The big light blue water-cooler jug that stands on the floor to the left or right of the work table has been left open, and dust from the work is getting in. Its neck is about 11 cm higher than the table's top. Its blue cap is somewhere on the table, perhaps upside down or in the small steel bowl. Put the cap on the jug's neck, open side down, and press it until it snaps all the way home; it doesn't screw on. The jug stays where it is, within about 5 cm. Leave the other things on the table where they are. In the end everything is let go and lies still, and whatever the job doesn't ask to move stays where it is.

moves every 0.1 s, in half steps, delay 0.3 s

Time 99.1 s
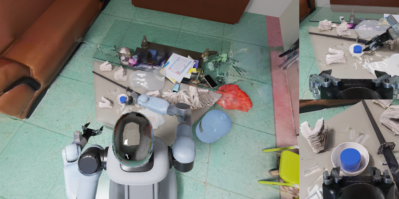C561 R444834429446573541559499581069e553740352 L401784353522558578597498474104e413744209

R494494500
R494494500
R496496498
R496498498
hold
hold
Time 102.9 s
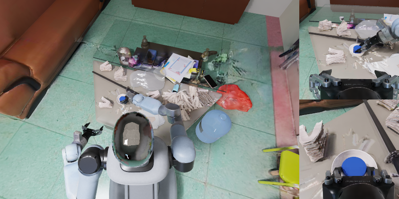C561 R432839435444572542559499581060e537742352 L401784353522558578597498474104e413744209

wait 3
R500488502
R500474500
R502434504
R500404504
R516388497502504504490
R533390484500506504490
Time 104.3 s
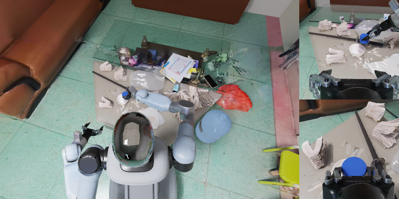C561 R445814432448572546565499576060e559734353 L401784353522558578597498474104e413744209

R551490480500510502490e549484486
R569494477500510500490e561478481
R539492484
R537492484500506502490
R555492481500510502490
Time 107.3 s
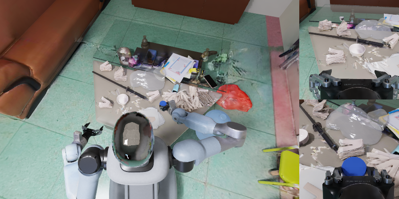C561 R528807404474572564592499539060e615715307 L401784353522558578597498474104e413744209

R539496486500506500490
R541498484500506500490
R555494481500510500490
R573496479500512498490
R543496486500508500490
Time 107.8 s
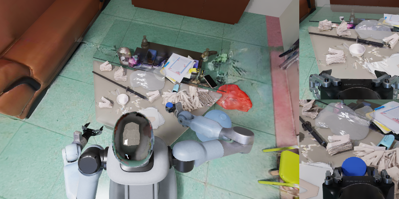C561 R540806400478572566595500532060e619709298 L401784353522558578597498474104e413744209

R543498484500508500490
R555496481500510502490
R571498477500512500490
R545498486500506500490
R543498484498506500490
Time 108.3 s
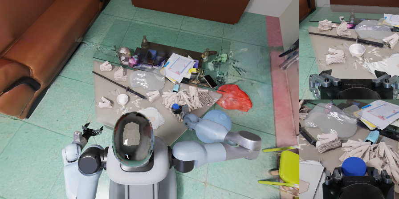C561 R556805396484572568597499524060e622702290 L401784353522558578597498474104e413744209

R559496481500510500490
R573496479500512500490
R545500484500508500490
R549498488500508500490
R561498481500510500490
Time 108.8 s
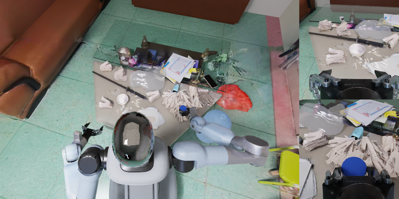C561 R570804391489572569599500516060e623695282 L401784353522558578597498474104e413744209

R577496478500514498490
R549500486500508498490
R547498488500508500490
R561496483500510500490
R579496478500512498490e495460486
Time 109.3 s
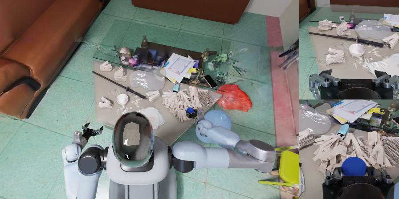C561 R582803387494572570600499509060e623689276 L401784353522558578597498474104e413744209

R549500486500508500490e496472498
R549502484498508498490
R561496483500510500490
R575494483500512498490
R553500486500508498490
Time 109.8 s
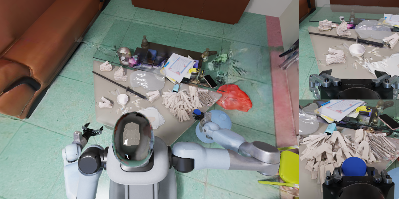C561 R595802382499572569600500501060e622682272 L401784353522558578597498474104e413744209

R542498488500506500490
R540498488500508500490
R542496490500508498490
R532498493
R528498495500504500490
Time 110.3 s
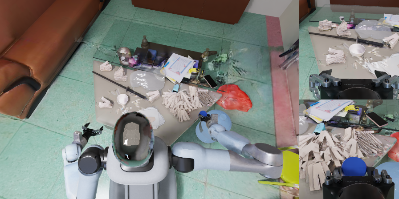C561 R609801378505572570600500494060e621677270 L401784353522558578597498474104e413744209

R524500495
R518500495
R518500495500504500490
R518498497
R518498497
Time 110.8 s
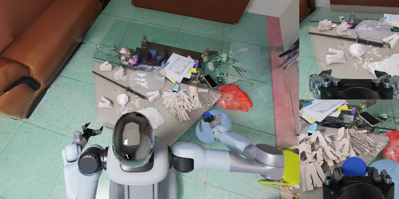C561 R614801377506572569600500492060e620676268 L401784353522558578597498474104e413744209

R518498497502504500490
R512500497
R506502500
R506500502
R506500502
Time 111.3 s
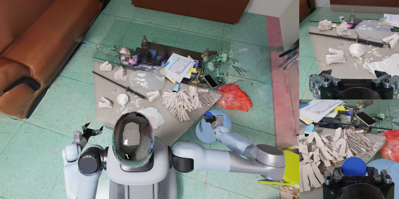C561 R616801376507572570599500489060e620675268 L401784353522558578597498474104e413744209

R504500502
R504500502
hold
hold
hold
hold
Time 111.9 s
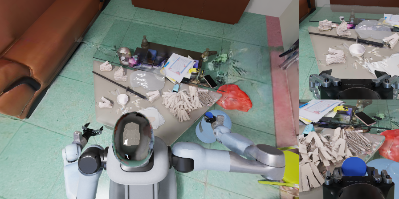C561 R617801376508572569599500489060e620675268 L401784353522558578597498474104e413744209

R524500503
R548504508
R568506509
R575506511
R575506511
R577506511
R577506511
R577504511
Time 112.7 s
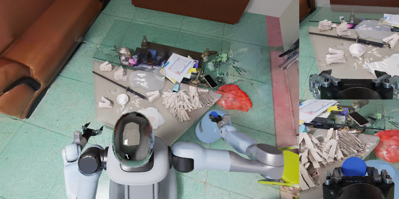C561 R632802378508571570599500489060e621677269 L401784353522558578597498474104e413744209

R577506511
R577508511
R572506509
R552516506
R532526503
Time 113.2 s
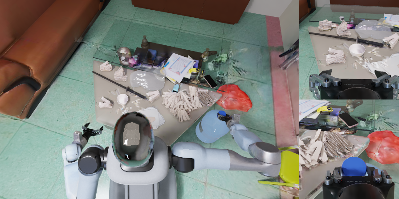C561 R649805381507571570599500489060e622682272 L401784353522558578597498474104e413744209

R512522499
R506520496
R502522498
R498520496
R500514496
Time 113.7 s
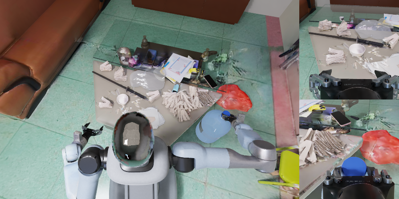C561 R657809382509571570599500488060e623687276 L401784353522558578597498474104e413744209

R502514498
R498512498
R498510498
R500512498
R498514496
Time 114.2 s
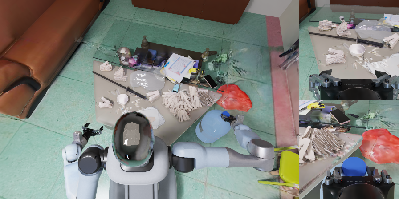C561 R657813382508571570599500488060e623689278 L401784353522558578597498474104e413744209

R500514494
R500514494
R500514494
R500510494
R500506494
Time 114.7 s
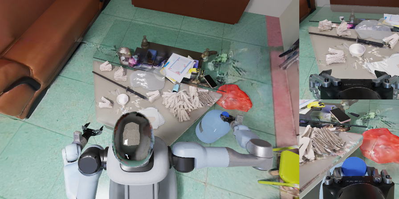C561 R657814382508571570599500489060e623691278 L401784353522558578597498474104e413744209

R500504494
R500504494
R500504496
R500504496
R500504496
R500502496
R500502496
R500502496
R500502496
R500502496
R500502496
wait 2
R500506498
R500510498
R500514498
R500514496
R500512498
R500512498
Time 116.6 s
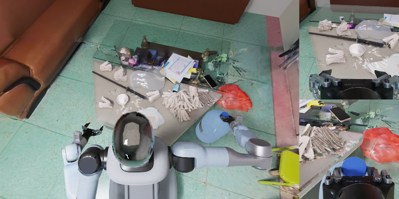C561 R657817382508571570599500489060e623692279 L401784353522558578597498474104e413744209

R500512498
R500510498
R502508498
R502506498
R500508498
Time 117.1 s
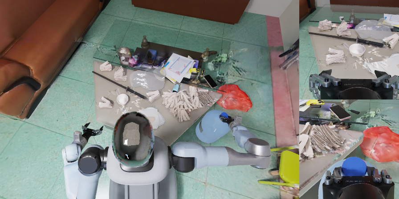C561 R657819382508571570599500489060e623694280 L401784353522558578597498474104e413744209

R500510498
R500510498
R500510496
R500512496
R500514498
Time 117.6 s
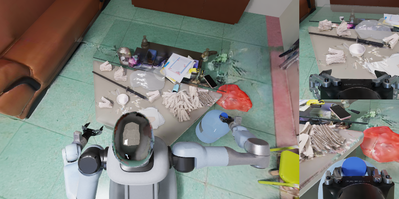C561 R657819382508571570599500489060e623694281 L401784353522558578597498474104e413744209

R500514498
R500508498
R500508498
R500508498
R500508498
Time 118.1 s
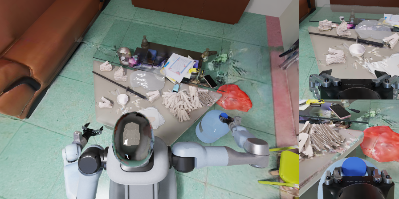C561 R657821382508571570599500489060e623695281 L401784353522558578597498474104e413744209

R500508496
R500508496
R500508498
R500508498
R500508496
R500506496
R500506498
R500508498
R500508496
R500506496
R500504498498500498509
R500500498
R502496498
R500490498
R502488498
R502484504
R502482508
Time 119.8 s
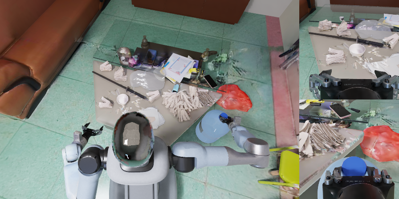C561 R657821382508572569599499489061e623695281 L401784353522558578597498474104e413744209

R502480510
R503482512
R503484512
R503486514
R503486514
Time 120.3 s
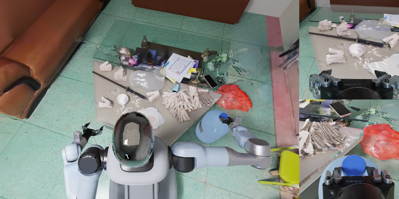C561 R656820380508573568599499489061e623693280 L401784353522558578597498474104e413744209

R503486514
R503486514
R503488514
R503488512
R503488512
R502490510
R502492510
R500492508
R500494508
R500496506
R500498504
hold
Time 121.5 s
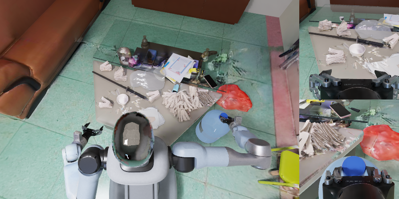C561 R656818381508572569599499489061e623693280 L401784353522558578597498474104e413744209

hold
hold
hold
R500504496
R500508492
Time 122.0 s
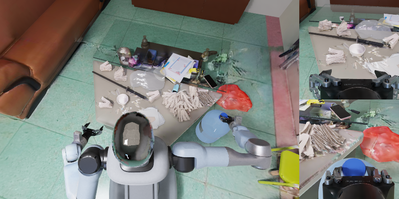C561 R657817382508571570599499489061e623693280 L401784353522558578597498474104e413744209

R497514484
R497512486
R497512488
R497510488496500502529
R498510490496500502529
R500500500500500500520
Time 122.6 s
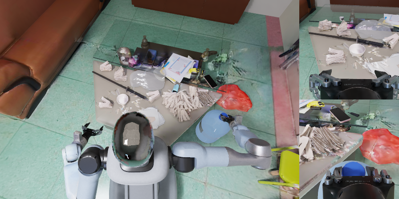C561 R657816383509570571599499489059e623693280 L401784353522558578597498474104e413744209

R498494508502500500506
R498494508
R498496506
R498498504
R497486488
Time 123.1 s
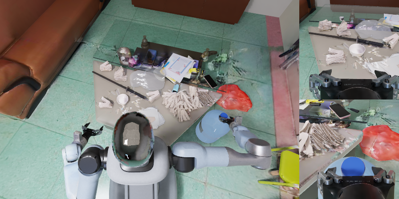C561 R657818381508572569599499489088e623692279 L401784353522558578597498474104e413744209

R497472474
R498454450
R491446434
R488438418
R484436413
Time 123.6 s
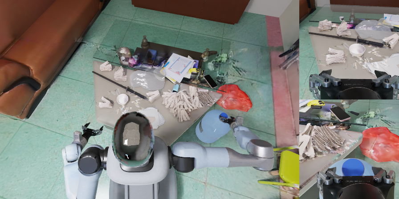C561 R657812377509571570599499489088e622686276 L401784353522558578597498474104e413744209

R487466443
R489494480
R490504498
R498502498
hold
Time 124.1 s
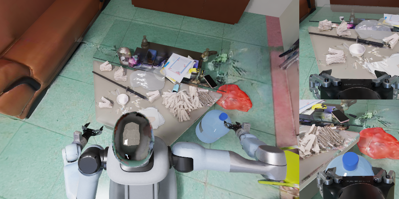C561 R655800362508572569599499489088e619672268 L401784353522558578597498474104e413744209

hold
hold
hold
hold
hold
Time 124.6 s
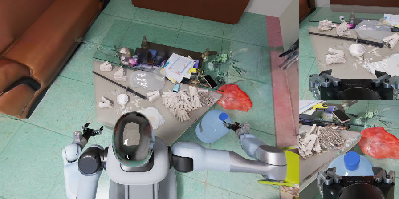C561 R655801362508572569599499489088e619672268 L401784353522558578597498474104e413744209

hold
hold
hold
hold
hold
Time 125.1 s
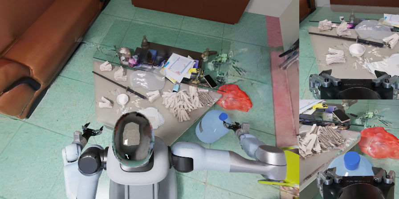C561 R655801362508572569599499489088e619672268 L401784353522558578597498474104e413744209

hold
hold
hold
hold
hold
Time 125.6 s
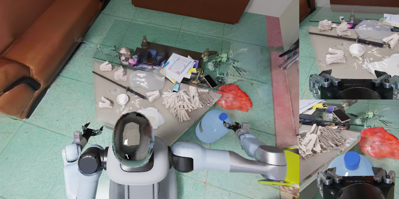C561 R655801362508572569599499489088e619672268 L401784353522558578597498474104e413744209

done
